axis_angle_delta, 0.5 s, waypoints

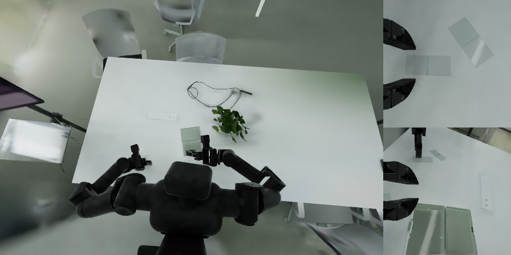R 261 20 197, 22 59 -77, 29 -80 -53, 27. L 160 344 44, 0 0 -100, 41 -91 0, 58. Camera 67 -8 1360, 31 2 -95, 7 -100 0

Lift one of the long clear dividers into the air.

right position: 0.0 0.0 0.0; gripper: 2.6
left position: 0.1 -0.1 -3.6; rotation: -0.29 0.01 -0.96 1.6; gripper: 5.8
